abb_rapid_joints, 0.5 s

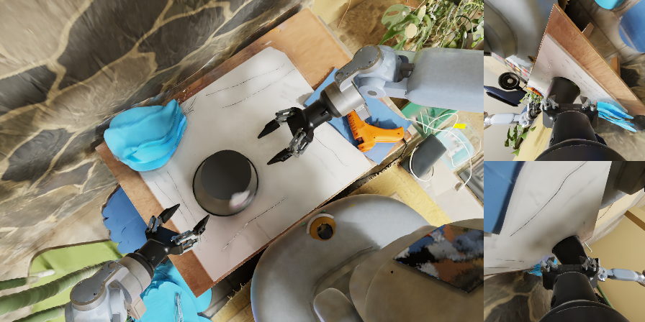R joints -31 50 -35 81 -130 15 42, 373 34 76, 1 89 -45, -85 25 47, 80. L joints 69 -26 -5 -89 131 -10 -46, 338 248 74, 27 -75 -60, 72 57 -39, 81. Camera 244 174 1008, 14 -9 -99, -53 -85 0
T_ROB_R: MoveAbsJ [-31.1,50.0,-34.9,81.0,-129.9,15.2,42.3], vmax, fine, tool0;
T_ROB_R: g_MoveTo 80.2;
T_ROB_L: MoveAbsJ [69.4,-25.6,-4.8,-88.5,130.9,-10.0,-46.3], vmax, fine, tool0;
T_ROB_L: g_MoveTo 80.8;

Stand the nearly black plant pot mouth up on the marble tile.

T_ROB_R: MoveAbsJ [-23.9,59.1,-39.9,63.8,-146.8,-16.3,57.8], vmax, fine, tool0;
T_ROB_R: g_MoveTo 80.0;
T_ROB_L: MoveAbsJ [59.6,-29.5,0.4,-81.7,151.2,12.3,-56.2], vmax, fine, tool0;
T_ROB_L: g_MoveTo 80.5;
